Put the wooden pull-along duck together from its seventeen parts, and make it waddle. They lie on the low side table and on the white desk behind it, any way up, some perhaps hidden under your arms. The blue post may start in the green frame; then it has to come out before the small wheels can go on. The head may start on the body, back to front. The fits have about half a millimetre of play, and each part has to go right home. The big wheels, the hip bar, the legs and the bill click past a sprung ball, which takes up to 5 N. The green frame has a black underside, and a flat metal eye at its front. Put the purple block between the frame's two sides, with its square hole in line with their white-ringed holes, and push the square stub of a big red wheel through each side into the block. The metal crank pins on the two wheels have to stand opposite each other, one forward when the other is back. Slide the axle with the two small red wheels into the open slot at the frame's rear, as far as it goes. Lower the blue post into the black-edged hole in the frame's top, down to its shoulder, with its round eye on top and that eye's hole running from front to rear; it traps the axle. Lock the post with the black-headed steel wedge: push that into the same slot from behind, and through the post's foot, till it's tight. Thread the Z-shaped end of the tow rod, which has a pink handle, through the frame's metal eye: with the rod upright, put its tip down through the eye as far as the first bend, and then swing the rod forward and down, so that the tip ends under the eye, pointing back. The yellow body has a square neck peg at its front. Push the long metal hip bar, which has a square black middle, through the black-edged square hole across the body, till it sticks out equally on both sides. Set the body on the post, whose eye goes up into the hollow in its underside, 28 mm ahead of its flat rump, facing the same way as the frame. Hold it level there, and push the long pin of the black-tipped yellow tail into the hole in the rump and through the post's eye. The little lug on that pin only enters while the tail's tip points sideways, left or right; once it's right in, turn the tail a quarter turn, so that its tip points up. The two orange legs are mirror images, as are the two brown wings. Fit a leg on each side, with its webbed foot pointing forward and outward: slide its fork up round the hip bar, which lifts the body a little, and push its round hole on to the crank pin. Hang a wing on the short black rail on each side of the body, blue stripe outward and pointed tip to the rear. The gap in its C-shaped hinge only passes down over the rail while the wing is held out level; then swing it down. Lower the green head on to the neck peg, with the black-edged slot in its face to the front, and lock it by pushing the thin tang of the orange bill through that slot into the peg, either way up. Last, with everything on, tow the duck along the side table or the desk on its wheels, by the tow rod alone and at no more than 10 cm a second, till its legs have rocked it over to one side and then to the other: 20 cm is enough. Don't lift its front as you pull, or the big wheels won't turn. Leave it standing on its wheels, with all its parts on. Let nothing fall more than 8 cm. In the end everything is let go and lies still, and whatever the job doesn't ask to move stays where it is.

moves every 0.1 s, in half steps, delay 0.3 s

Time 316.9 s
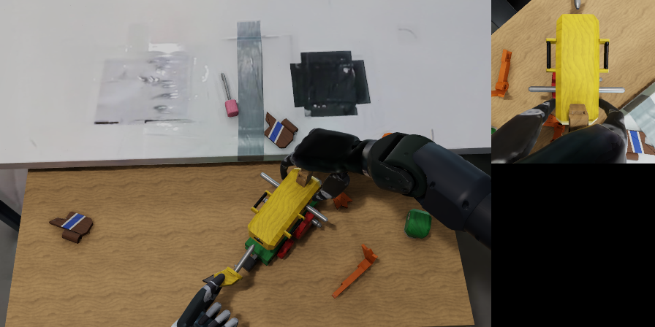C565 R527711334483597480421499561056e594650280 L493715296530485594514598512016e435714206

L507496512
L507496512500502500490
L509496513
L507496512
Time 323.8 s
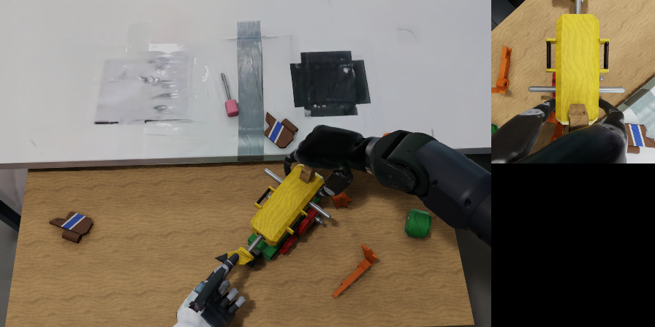C565 R529711336484597481422499563056e594649280 L498715305537484592492598520016e436715221

R487504487498496502490 L513496517489500485490
R483504483496494502490 L513494515498500494490
R481504481496492502490 L513494517
R476504480496492504490 L513494515
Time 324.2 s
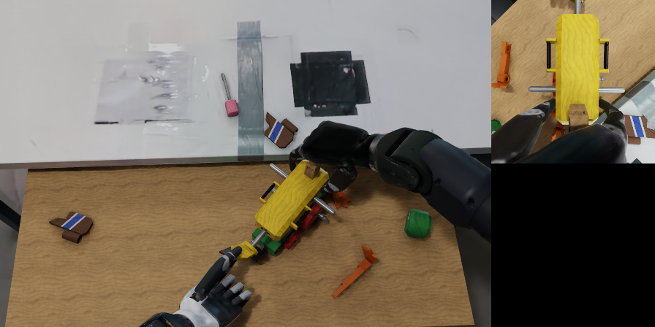C565 R531710338485597483424499564056e594649280 L499716308535491593508599507016e439715223

R474504478496492504490 L515494517
R474506476494492504490 L515494517
R472506476494490504490 L513494513
R470506472494490506490 L511494509
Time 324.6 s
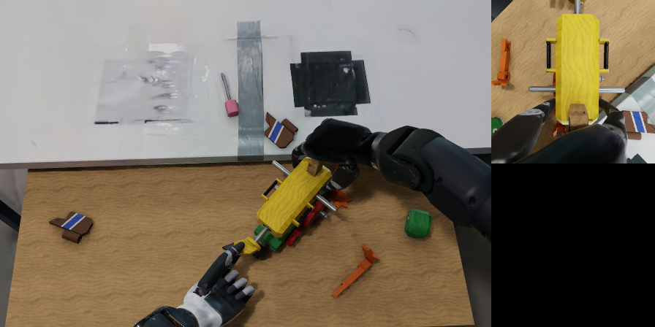C565 R532710339486598484424500565056e595649280 L501716310535491593508599506016e438715226

R468506470494490506490 L511492507e501498512
R468506470494490506490 L510492505
R468506470494488504490 L508492505
R468506470494488504490 L508492505
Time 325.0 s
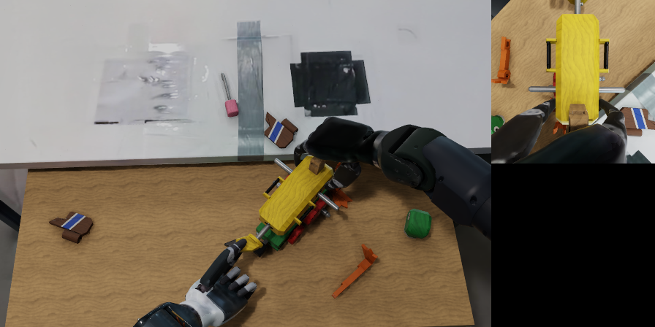C565 R533710339486598484425500566056e595649280 L501716311535491593508599506016e439715227

R466506471494488506490 L508494505
R466506471494488506490 L508492505
R468506470494488506490 L508492503
R465506469494488506490 L508492503
R465506469494490504490 L508492503
R467506468494490504490 L508492503
R466506471494488506490 L508492503
R468506470494488506490 L508492503
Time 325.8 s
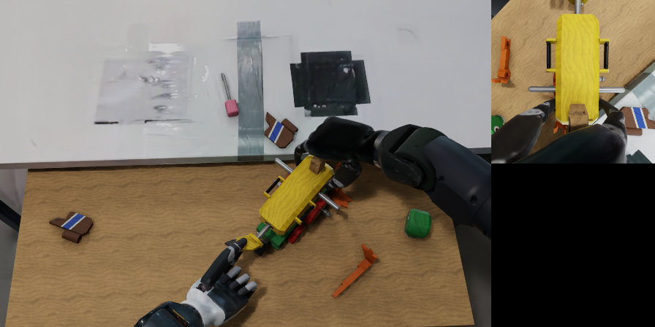C565 R533710339486598485425500566056e595648280 L501716311535491593508599506016e438714228

R466506471494488506490 L508492503
R468506470494490506490 L506498502504502496490
R468506470494490506490 L502502500504504494490
R467508468494490504490 L502502500504502496490
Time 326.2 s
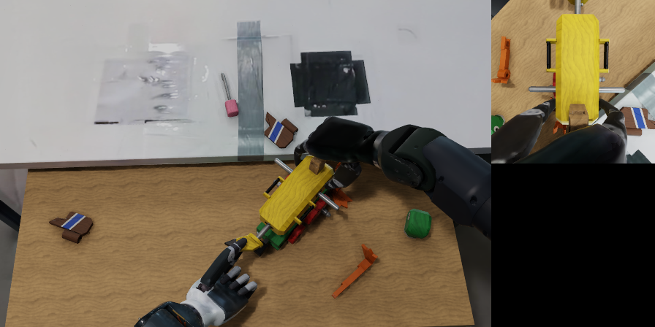C565 R533710339486598485425500566056e595648280 L501716311535492593508599506016e438714228

R467508468494490504490 L500504500504502496490
R470508470494490506490 L500506500504504496490e474496506
R470508472492490507490 L500506500e477496510
R472508472492490505490 L502504500
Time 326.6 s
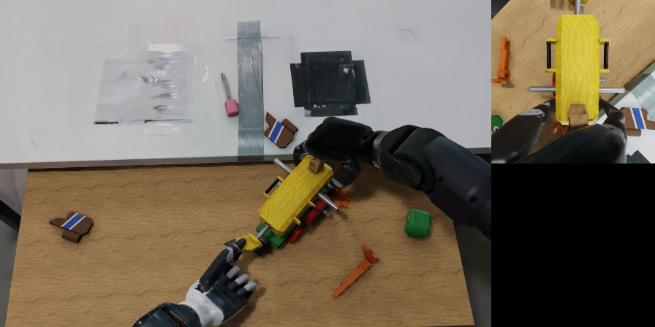C565 R532710339486598485425499566056e595648280 L501716311535489593511599507016e437714227

R472510472494490504490 L502502502
R472508474494492504490 L504502502
R472508474494492504490 L504502502
R472508474494490504490 L504502502
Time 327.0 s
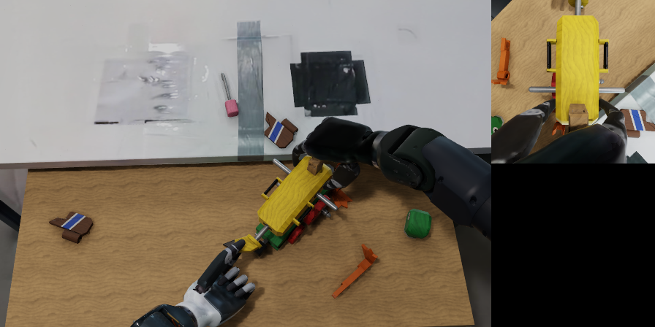C565 R532709339485598485424499565056e595649280 L501716311536487592512599509016e434714228

R472508474494490504490 L504502502
R472508474494492504490 L504502502
R472508474494492504490 L504502502
R472508474494492504490 L504502502
R472510472494492504490 L504502502
R472508474494492504490 L504502502
R472508474494490504490 L504502502
R476510478494490504490 L506498502498500500490
R479510482492492505490 L506494502496498502490
R481510483492492507490 L506492502496496502490
R485508487492492505490 L506492500496496502490
R487508489492492505490 L506492500496496502490e505498516
R489506493494494504490 L504490500496496504490e472488548
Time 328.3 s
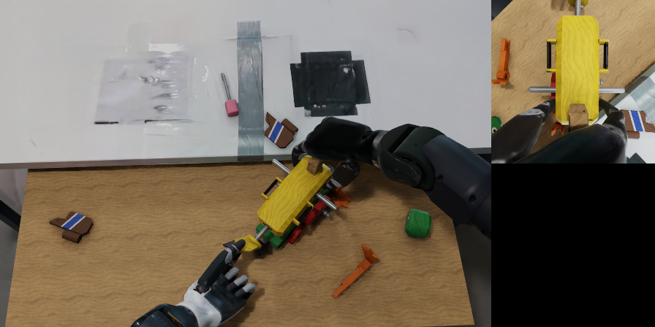C565 R532710339485597483424499565056e594649280 L501716311536489593511599508016e434714229

R492506497494496504490 L504492502
R494504498494496502490 L500494504
R494504496
R494502494
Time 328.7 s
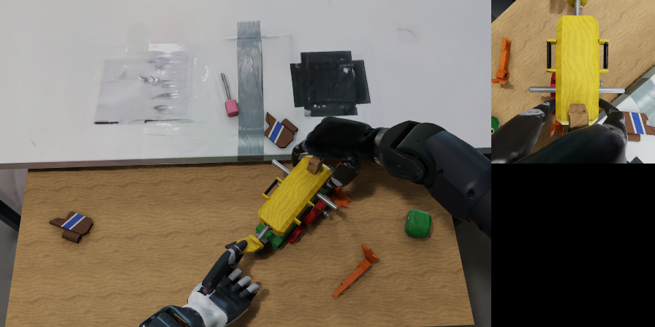C565 R532710339483597481423499563056e593649281 L502716310532493594510599505016e434713232

R494502494
R494502494
R493502492
R493502492
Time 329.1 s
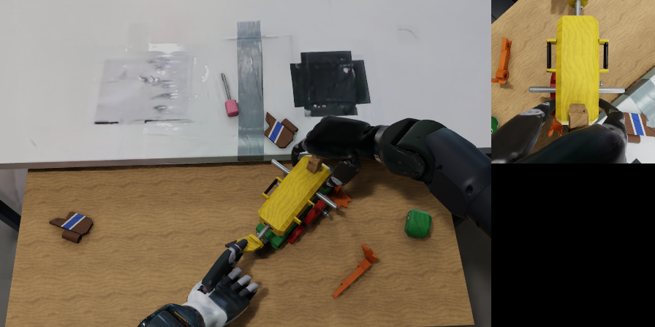C565 R532711340483596479422499563056e592649281 L502715311533493594508600505016e432712235

R494502494
R494502494
R496502494
R496502494
R496502496
R496502496
R496502496
R496502496
R496502496
R496502496
R496502496
R496502496
R496502496
R496502496 L500502504
R496500496 L500502506498500498490
R496502496 L502496506509500507490
R496502496 L504494506517500519490e479486542
R496502496 L508494501518500523490
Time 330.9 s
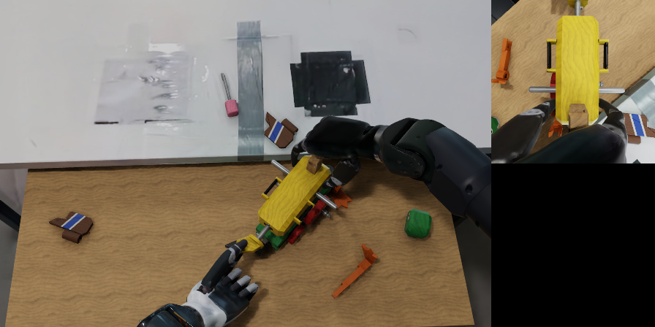C565 R532711340483596479422500563056e592649282 L502715311533493594508600505016e431712236

R496502494 L508492503518504523490
R496502494 L505494508522506520490
R494502494 L504496506513502511490
R494502494 L504496504506502504490
